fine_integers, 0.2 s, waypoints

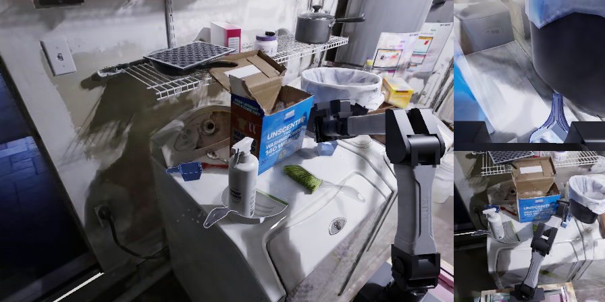R 491 -315 51, 72 -45 -53, -48 -87 10, 29. Camera 17 535 610, 65 -50 -57, -61 -79 1
49141,-31526,5147,24340,-5575,13060,2918

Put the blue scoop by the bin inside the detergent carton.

49150,-31510,4938,24364,-5766,13105,2892
